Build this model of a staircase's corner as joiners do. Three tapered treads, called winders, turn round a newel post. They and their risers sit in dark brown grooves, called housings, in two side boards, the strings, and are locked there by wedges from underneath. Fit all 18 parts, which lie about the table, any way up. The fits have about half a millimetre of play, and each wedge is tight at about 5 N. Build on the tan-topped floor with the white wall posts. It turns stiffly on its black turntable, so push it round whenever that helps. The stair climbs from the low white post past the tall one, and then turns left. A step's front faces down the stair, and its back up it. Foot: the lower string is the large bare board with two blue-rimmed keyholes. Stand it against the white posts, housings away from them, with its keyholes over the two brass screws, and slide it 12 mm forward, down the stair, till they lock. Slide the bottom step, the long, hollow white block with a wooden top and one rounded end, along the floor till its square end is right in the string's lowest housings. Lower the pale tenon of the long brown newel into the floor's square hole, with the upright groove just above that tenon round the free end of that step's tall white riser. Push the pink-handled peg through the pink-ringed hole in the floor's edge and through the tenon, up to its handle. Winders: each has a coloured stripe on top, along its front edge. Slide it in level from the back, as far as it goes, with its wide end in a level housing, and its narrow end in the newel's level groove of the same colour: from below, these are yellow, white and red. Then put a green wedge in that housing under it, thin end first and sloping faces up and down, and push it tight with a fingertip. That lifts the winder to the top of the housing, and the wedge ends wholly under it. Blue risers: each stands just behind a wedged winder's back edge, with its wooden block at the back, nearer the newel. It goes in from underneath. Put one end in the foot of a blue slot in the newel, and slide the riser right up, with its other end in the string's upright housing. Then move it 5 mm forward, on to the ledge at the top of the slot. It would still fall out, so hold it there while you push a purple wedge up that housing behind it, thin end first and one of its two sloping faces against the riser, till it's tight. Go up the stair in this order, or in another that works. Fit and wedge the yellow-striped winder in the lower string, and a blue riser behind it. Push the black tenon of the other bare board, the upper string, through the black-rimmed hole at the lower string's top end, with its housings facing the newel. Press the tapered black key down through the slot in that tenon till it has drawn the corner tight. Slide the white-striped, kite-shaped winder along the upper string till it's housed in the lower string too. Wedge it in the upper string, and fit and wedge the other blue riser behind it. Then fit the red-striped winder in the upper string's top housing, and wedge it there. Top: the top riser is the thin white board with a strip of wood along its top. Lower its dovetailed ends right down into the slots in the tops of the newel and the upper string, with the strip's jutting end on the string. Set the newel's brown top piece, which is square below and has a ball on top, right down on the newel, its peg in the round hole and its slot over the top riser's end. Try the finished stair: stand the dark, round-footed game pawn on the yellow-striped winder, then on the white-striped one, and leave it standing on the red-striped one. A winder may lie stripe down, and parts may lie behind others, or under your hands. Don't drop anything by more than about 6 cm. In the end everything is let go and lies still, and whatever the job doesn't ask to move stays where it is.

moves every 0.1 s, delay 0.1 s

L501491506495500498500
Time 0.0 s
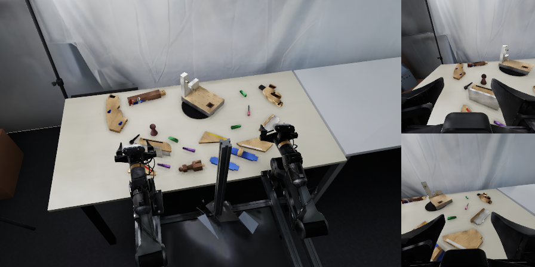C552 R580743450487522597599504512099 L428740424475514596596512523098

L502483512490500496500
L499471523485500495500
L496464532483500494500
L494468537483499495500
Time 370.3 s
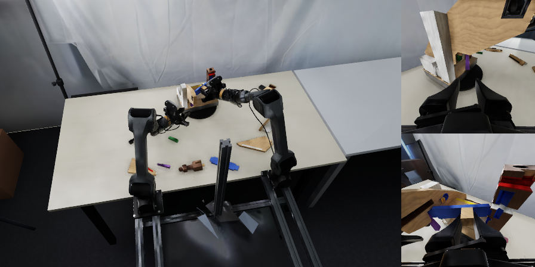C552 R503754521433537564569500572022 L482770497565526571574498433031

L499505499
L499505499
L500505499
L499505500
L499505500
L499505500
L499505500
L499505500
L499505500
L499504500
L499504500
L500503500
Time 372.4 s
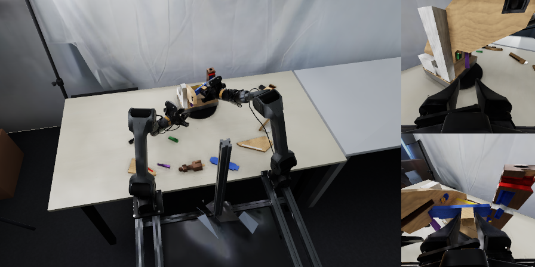C552 R503754520433537564569500573046 L481771497565528571574498433031

R502502500
R502502500
R502502500
R503502501
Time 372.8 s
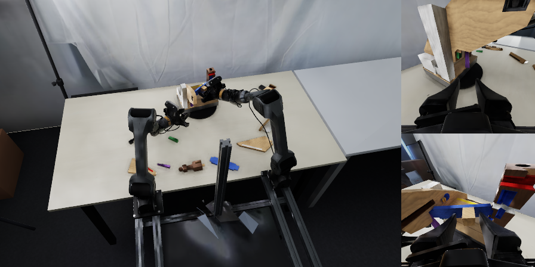C552 R502754520432538563569501573048 L481771497565528571574498433031

R503502501
R503502501
R508499496
R512496492
R515494490
R513494494
R512495495
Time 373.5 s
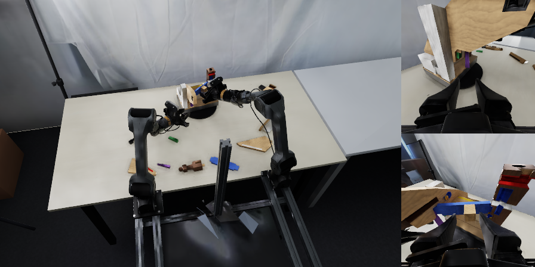C552 R505753518433538563569501573048 L481771497565528571574498433031

R511496495
R512496494
R512496494
R511496494
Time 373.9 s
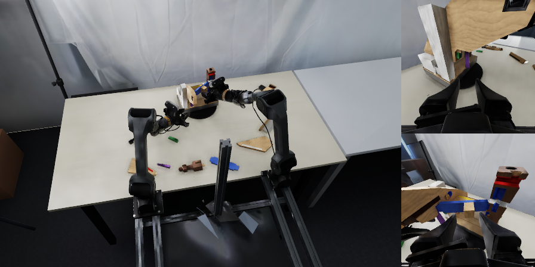C552 R507752516433538563569501573048 L481771497565528571574498433031

R511496494
R510497496
R508498498
R506498499
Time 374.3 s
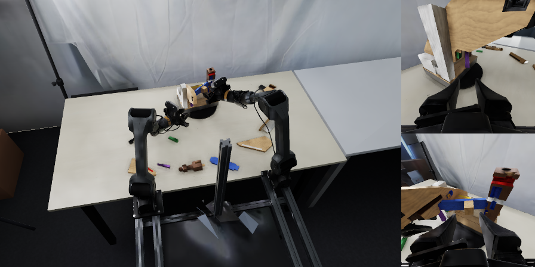C552 R508751514433538563569501573048 L481771497565528571574498433031

R505499499
R505499499
R505499499
R505499499
R505499499
R505499500
R505499500
R504499500
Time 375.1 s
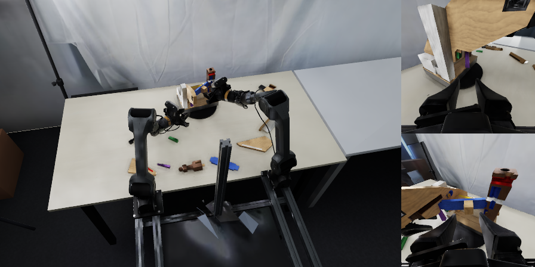C552 R509751514433538563569500573048 L481771497565528571574498433031

R503499500
R503500500
R503500500
R502500500
R502500500
R502499500
R502499500
R502500500
R502500500
hold
R502500500
hold
R502500500
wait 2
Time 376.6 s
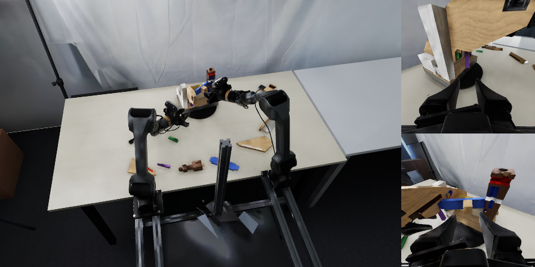C552 R509751514433538564569500572048 L481771497565528571574498433031

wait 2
R514501507502504498509 L492489503501496503500
R527502515504508495509 L485477506502492506500
R526502515504508495500 L485477505503492506500
R531503516503510493500 L482472504503490506500
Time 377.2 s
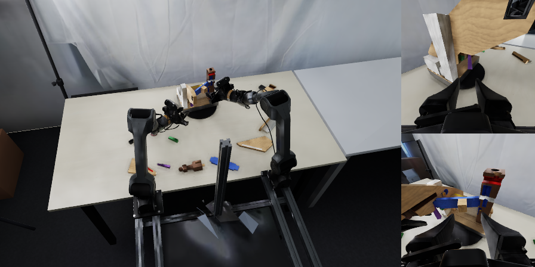C552 R515751517437538568572496569056 L478766499560530574577503436031

R536505516502511492500 L478470501502488506500
R542507518501513490500 L474466501502486507500
R532506514500510493500 L480474500502489505500
R533507511500510492500 L480474496501489504500
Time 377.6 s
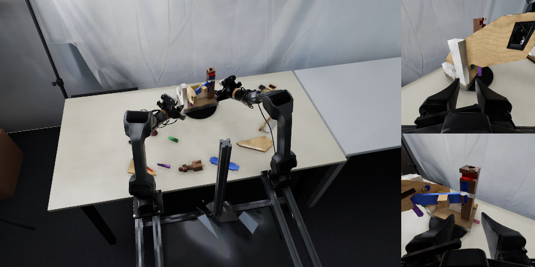C552 R525752521447541575578488562056 L472758499549532581583511445031

R537508510500510491500 L478472492500488504500
R543510511499511490500 L475467490500486504500
R533508508499509492500 L481474492500490503500
R533509505498509492500 L482476488500490502500
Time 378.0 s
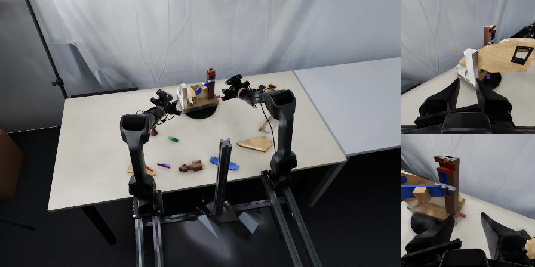C552 R538754525460545580583480552056 L464747498535533588589517458031

R537510503497509491500 L480475483499489502500
R544512503496510490500 L476471479498487502500
R533510502496508493500 L483478484499490501500
R533511503495508493500 L485481480498491500500
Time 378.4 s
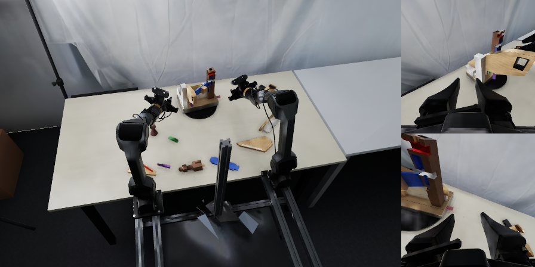C552 R550756526472550582585472545056 L457739493523535591593520469031

R535513505494508492500 L485481474497491499500
R542514507493509490500 L483478468496490499500
R529510506494506493500 L489484477497493499500
R528511508493505494500 L490488474496493497500
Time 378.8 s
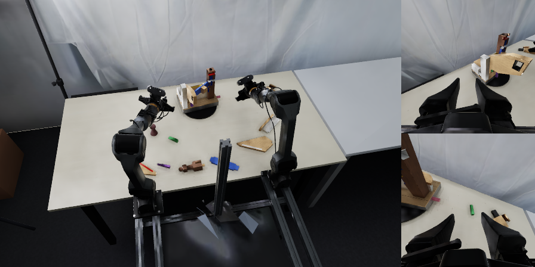C552 R561759528484556581585467540056 L452732485514537592595521477031

R531515510491506494500 L490489469496492496500
R539518512489507492500 L487486462495491495500
R529515508491505493500 L491490472497494497500
R529516506491503493500 L493494470496494495500
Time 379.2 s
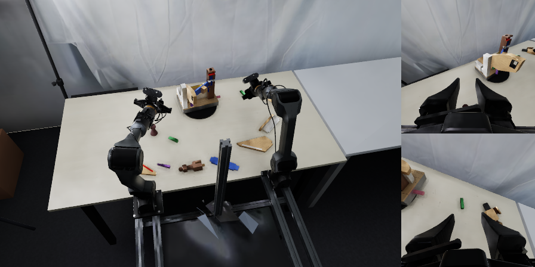C552 R572762531493563577586465537056 L448727475507540591597518485031

R532517505489503493500 L494496465495495494500
R539519506487503493500 L493495458494494493500
R529516504489503496500 L495497468495496495500
R528516501488502498500 L498501467495498495500
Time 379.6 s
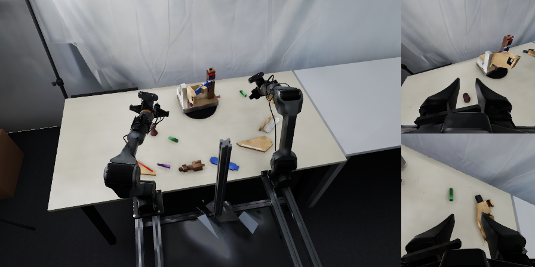C552 R582765532500570571584462538056 L446725465503544590599513490031

R531518500487501499500 L498503463494498494500
R538520499485501498500 L498503457493497494500
R528516498487500499500 L499503467495498495500
R526516496486498502500 L501506469495499494500
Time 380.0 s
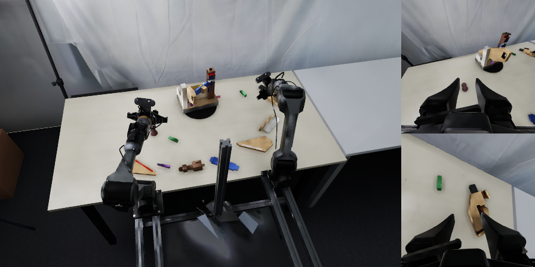C552 R595770532504579561584465541056 L445725452503549587599508492031

R529517494484496504500 L504507468495500494500
R529517493485495505500 L506507469495501494500
R530516490485491509500 L504506479496500496500
R527513489486488511500 L503504490498500498500
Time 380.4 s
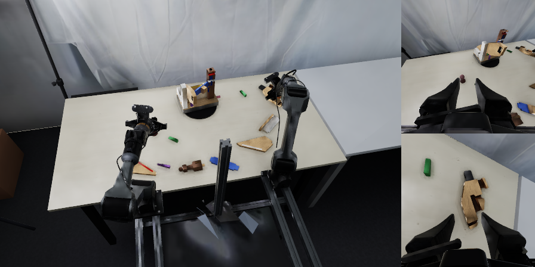C552 R606774531498587548583475549056 L446726443506552585600502492031

R517510491489490510500 L502502496
R512505491493488511500 L501502498
R510502492495488512500 L500502498
R507501493496487512500 L500501498
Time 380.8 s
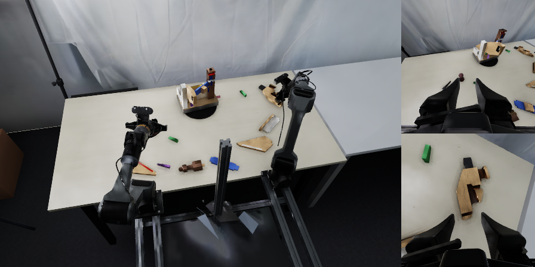C552 R613775528485590540580487559056 L446726442506552585600501492031

R506502495498487513500 L500501498
R503503496500486513500
R499503497500490510500
R494505499500493507500 L501501498
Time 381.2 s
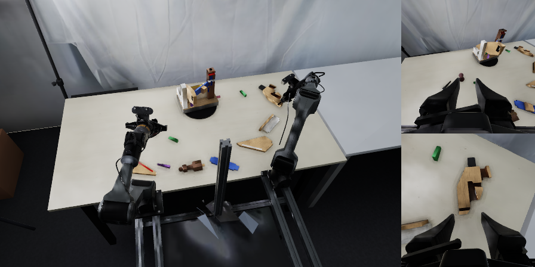C552 R618776527469588537572496569056 L446726442506552585600502492031

R491506502499496505500 L501501498
R490508503499497504500
R490509503499498503500
R489509503500498503500
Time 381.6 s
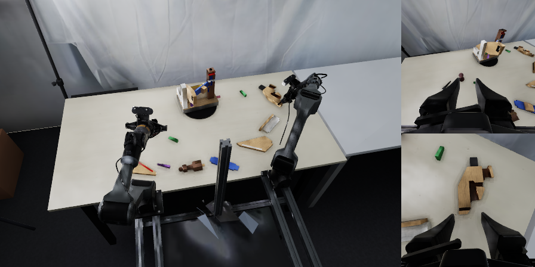C552 R618777527467587536571498570056 L446726442506552585600501492031

R490507503500498503500
R491506502500498503500
R491505501499498503500
R492504501499498503500
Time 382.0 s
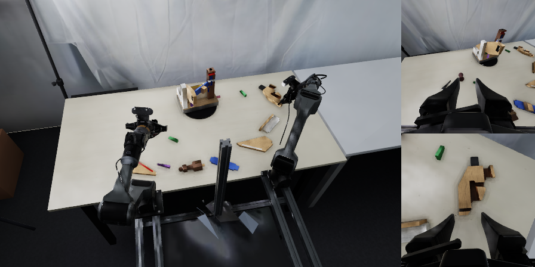C552 R617778527466587536571498570056 L447726442506552585600501492031

R492503501
R492502502
R493502502
R493502502
R492502502
R492501502
R492501502
R493501502
R493501502
R493501502
R492502502
R492502501
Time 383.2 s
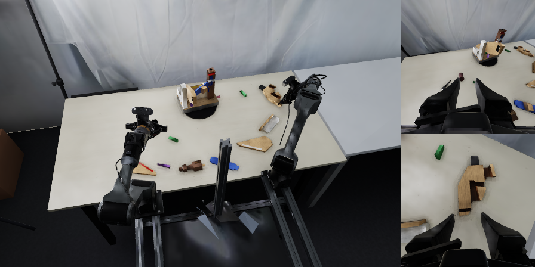C552 R617779528466587536571498570056 L447726442506552585600501492031

R493501500
R494501500
R494501500
R494501500
R494501500
R494501500
R495501500
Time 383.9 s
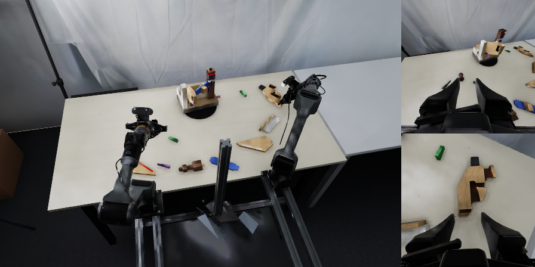C552 R617779528465586536571499571056 L447726442506552585600501492031

R496500500
hold
hold
hold
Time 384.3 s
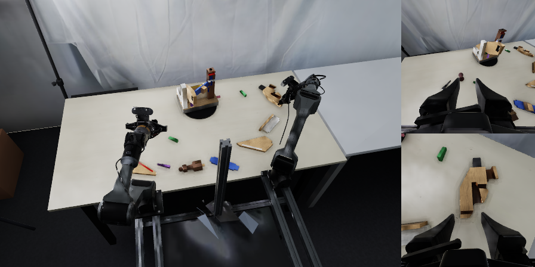C552 R615780528464586535570500571056 L447726442506552585600501492031

hold
R497506502
R494512505
R493515507
R494515507
R496512508
R498509507
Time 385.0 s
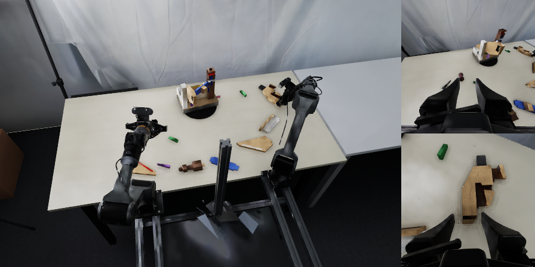C552 R612784529462586534569502572056 L447726442506552585600501492031

R499507506
R499506506
R499507506
R500507506
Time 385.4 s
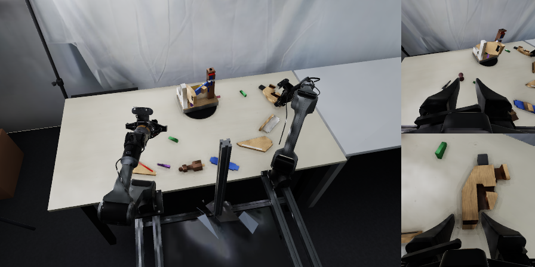C552 R611787530462586534569502572056 L447726442506552585600501492031

R501505505
R501503504
R502501503
R503500503
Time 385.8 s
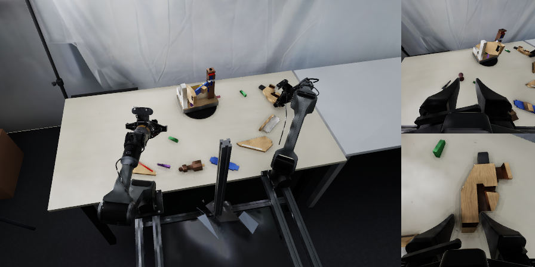C552 R610788531462586534569502572056 L447726442506552585600501492031

R503500503
R503500503
R502501502
R502501502
R502501502
R502501502
R502500502
R502501502
R502501501
